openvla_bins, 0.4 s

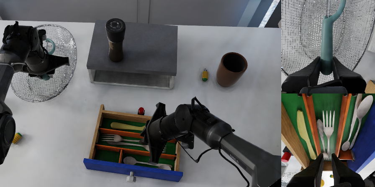R 12 128 822, -46 36 81, -15 87 -47, 17. L -292 -60 902, -6 33 94, 99 -13 10, 24. Camera 861, 3 -48 -87

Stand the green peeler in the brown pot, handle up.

130 123 119 128 128 128 40 128 128 128 128 128 128 0
